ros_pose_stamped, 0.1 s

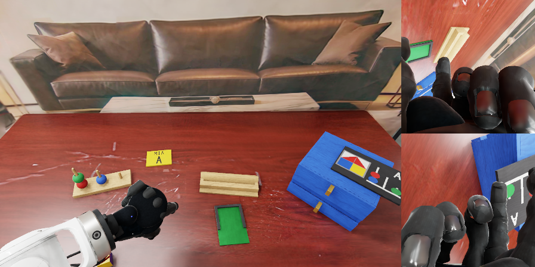R 434 -484 175, 34 85 -41, -14 48 87, 25, tips -52 -139 167, -25 -167 161, -30 -151 102, -14 -149 95, -3 -130 70. L 408 86 127, 22 -25 -94, 77 -55 33, 40, tips -33 131 203, -15 171 193, -1 133 118, 2 131 100, 14 126 83. Camera 165 -9 616, 73 1 -68, 1 -100 0
right_pose: {position: {x: 0.4338, y: -0.4845, z: 0.1752}, orientation: {x: 0.029, y: 0.840, z: 0.510, w: 0.183}}
right_gripper: {position: 0.0245}
right_thumb: {thumb_x: -0.0522, thumb_y: -0.1389, thumb_z: 0.1668}
right_index: {index_x: -0.0252, index_y: -0.1667, index_z: 0.1605}
right_middle: {middle_x: -0.0303, middle_y: -0.1508, middle_z: 0.1017}
right_ring: {ring_x: -0.0138, ring_y: -0.1492, ring_z: 0.0952}
right_little: {little_x: -0.0026, little_y: -0.1301, little_z: 0.0695}
left_pose: {position: {x: 0.4078, y: 0.0856, z: 0.1273}, orientation: {x: 0.878, y: 0.447, z: 0.043, w: 0.166}}
left_gripper: {position: 0.0399}
left_thumb: {thumb_x: -0.0328, thumb_y: 0.1311, thumb_z: 0.2027}
left_index: {index_x: -0.0148, index_y: 0.1712, index_z: 0.1931}
left_middle: {middle_x: -0.0008, middle_y: 0.1333, middle_z: 0.1180}
left_ring: {ring_x: 0.0022, ring_y: 0.1313, ring_z: 0.0996}
left_little: {little_x: 0.0142, little_y: 0.1260, little_z: 0.0833}

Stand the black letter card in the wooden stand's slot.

right_pose: {position: {x: 0.4267, y: -0.4978, z: 0.1669}, orientation: {x: 0.074, y: 0.804, z: 0.562, w: 0.179}}
right_gripper: {position: 0.0277}
right_thumb: {thumb_x: -0.0514, thumb_y: -0.1395, thumb_z: 0.1668}
right_index: {index_x: -0.0247, index_y: -0.1659, index_z: 0.1600}
right_ring: {ring_x: -0.0139, ring_y: -0.1492, ring_z: 0.0951}
left_pose: {position: {x: 0.4080, y: 0.0856, z: 0.1274}, orientation: {x: 0.878, y: 0.447, z: 0.043, w: 0.166}}
left_gripper: {position: 0.0396}
left_thumb: {thumb_x: -0.0327, thumb_y: 0.1304, thumb_z: 0.2029}
left_index: {index_x: -0.0150, index_y: 0.1716, index_z: 0.1933}
left_middle: {middle_x: -0.0009, middle_y: 0.1333, middle_z: 0.1179}
left_little: {little_x: 0.0143, little_y: 0.1259, little_z: 0.0835}
